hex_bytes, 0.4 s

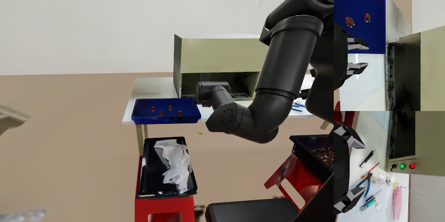R 749 388 827, -18 58 80, 98 1 22, 107. L 198 421 819, -1 60 80, 100 0 1, 45. Camera 495, 0 51 86, 100 0 0

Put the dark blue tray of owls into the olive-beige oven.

8008008008008008000008127658358188147EA9B0
